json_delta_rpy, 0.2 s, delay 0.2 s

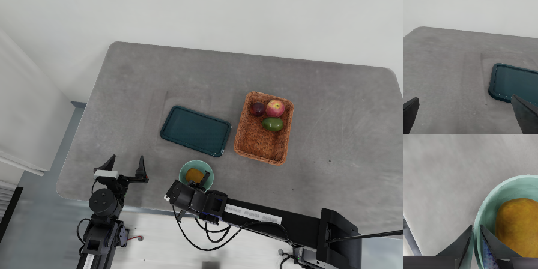R 163 92 72, 36 33 -87, 86 -48 17, 6. L 240 299 126, 97 1 -22, 3 -100 9, 91. Camera 33 45 839, 41 2 -91, 9 -100 2

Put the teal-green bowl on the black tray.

{"right": {"position": {"x": -0.1, "y": -0.3, "z": 0.0}, "grip": 0.00}}
